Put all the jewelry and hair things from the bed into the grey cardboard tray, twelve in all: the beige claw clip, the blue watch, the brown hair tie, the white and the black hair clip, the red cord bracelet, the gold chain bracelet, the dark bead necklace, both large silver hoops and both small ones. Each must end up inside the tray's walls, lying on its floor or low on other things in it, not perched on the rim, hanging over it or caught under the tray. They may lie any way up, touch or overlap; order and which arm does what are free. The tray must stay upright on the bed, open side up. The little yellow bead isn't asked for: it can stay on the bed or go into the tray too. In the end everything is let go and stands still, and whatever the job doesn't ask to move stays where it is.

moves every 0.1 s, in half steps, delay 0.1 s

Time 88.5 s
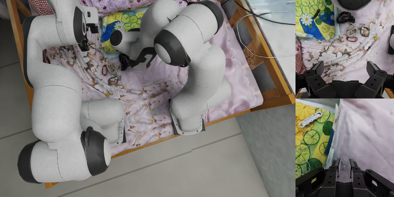C581 R490795360532594513536501407019e527641319 L430722347498600499513499401085e448636231

R496534501
R496536501
R495532503
R495530503
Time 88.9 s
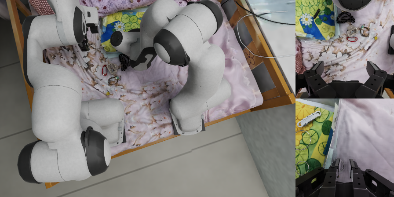C581 R490796360532594513536501407019e527642319 L430722347498600499513499401085e448636231

R493528503
R493528505
R493526505
R492520506
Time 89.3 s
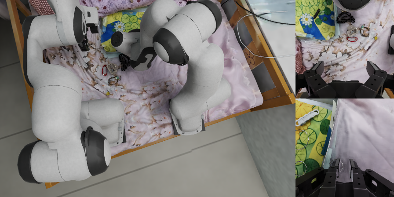C581 R490798360532594513536501407019e526643320 L430722347498600499513499401085e448636231

R492512506
R494504507
R497500503
hold
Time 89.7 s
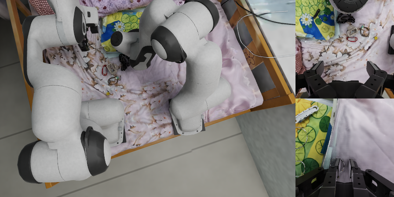C581 R489800360532594512535500406019e525644322 L430722347498600499513499401085e448636231

hold
R500502502500500500481
R500504502500500500481
R500504502500500500481
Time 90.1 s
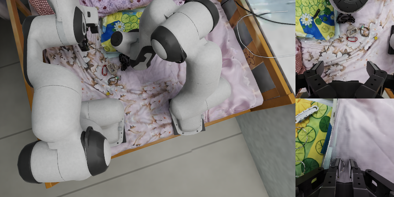C581 R489800360532594512535500406011e525644322 L430722347498600499513499401085e448636231

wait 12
R504480493
R503456486
R503414484500504500497
R506372481500510500497
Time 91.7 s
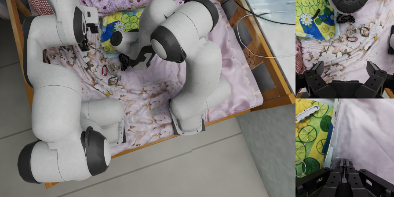C581 R489800360531594512535500406003e526644322 L430722347498600499513499401085e448636231

R508342502500512500497
R514326521502512498497
R517366545500510498497
R513414560500510498497
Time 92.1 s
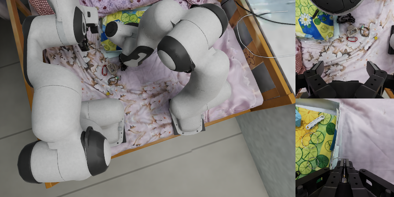C581 R486784364531594510528501404003e530638313 L429722347498600499513499401085e448636231

R507458561496510499497
R499498561492510498497
R494524564490510500497
R488538563488508499497
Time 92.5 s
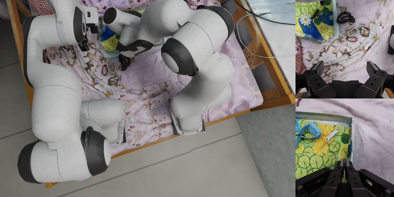C581 R486776375532594512522505403003e532637312 L429722347498600499513499401085e448636231

R488550565490508498497
R488554565490508498497
R486550561493506496497
R488532544495504497497
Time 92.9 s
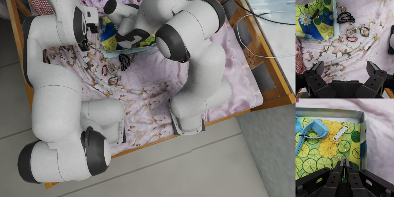C581 R485785386532595507516502401003e528644323 L429722347498600499513499401085e448636231

R489528530497504497497
R492520519
R495516513
R496512509500502498497
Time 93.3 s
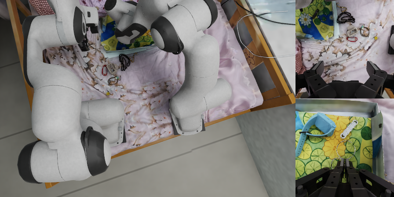C581 R484792391533594504514500401003e526650331 L429722347498600499513499401085e448636231

R494506509
R492504506
R490500506502502500497
R490500506
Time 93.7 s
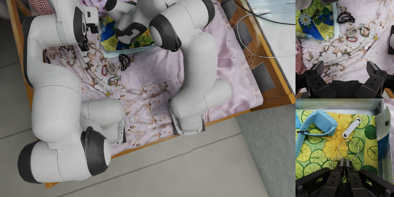C581 R484796393533594504512499401003e524653334 L429722347498600499513499401085e448636231

R488500506
R488498506
R489496504
R489496502
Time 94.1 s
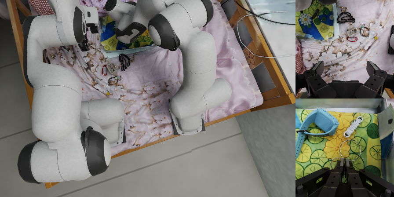C581 R484798394534594504511500401003e524655335 L429722347498600499513499401085e448636231

R490494500
R490492500
R492492500
R490492498
R492492498
R495492497
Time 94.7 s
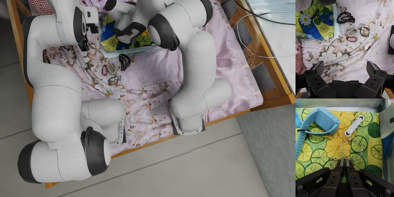C581 R483798394533594504512500401003e524655335 L429722347498600499513499401085e448636231

R497492497
R500492498
R502492498
R502492498
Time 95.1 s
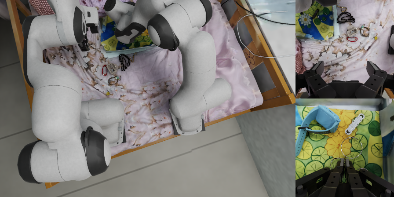C581 R482798394533594504512500401003e523655335 L429722348498600499513499401085e448636231

R502494498
R503494497
R503494497
R503494497
R503494497
R503494497
R503492497498502500531 L502512498500498500500
R503492497498502500531 L505526497500496502500
R503492497498502500531 L512548492499490504500
R503492495498502500519 L517568489499486504500
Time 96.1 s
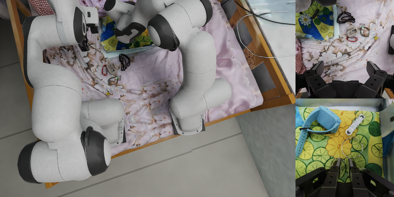C581 R482797394533594505512501401021e523654335 L430723347498600499513499401085e448636231

R504470493498502502507 L521586486499484506500
R506448491 L523596487499482506500
R520428484497500505500 L521594486499482506500
R536416475496498509500 L519588488497482505500
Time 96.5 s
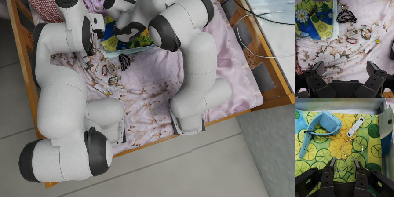C581 R482793395534594505511502401034e525652333 L432733346495600499520500402085e449636231

R548416468493498511500 L516580491497484503500
R564422459493498511500 L516574493497484503500
R572428455495498513500 L515574495498484502500
R572436453495496513500 L516574493496484501500
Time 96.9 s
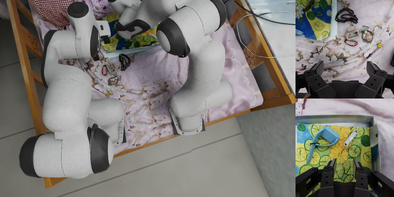C581 R489781393530595504510501401034e531644325 L434743344493600499526501404085e450635234

R574442453497496516500 L516576493496484501500
R574444453497496516500 L516576491496484501500
R574446453498496516500 L518576492496484501500
R574448453498496516500 L518578492496484501500
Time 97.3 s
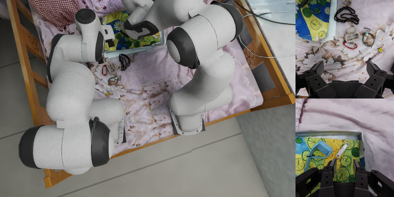C581 R500772389525597502510499401034e538636313 L436752343491600498532501405085e450633239

R574448453500496516500 L518578492496484501500
R576448455500496516500 L518578492496484501500
R577448458501496515500 L517578489496484501500
R579448460501496515500 L517578489496484501500
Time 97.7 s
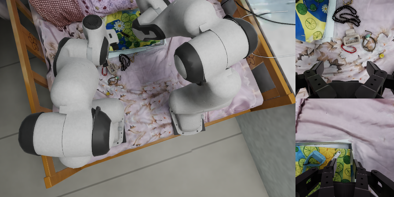C581 R512763382518598500510498401034e543631298 L439762342489599496539501408085e450631248

R578450462503498515500 L517576489495484503500
R579450460503498515500 L517578489495486503500
R579450458501498515500 L514578491495486503500
R579450458501496515500 L512578490495486503500
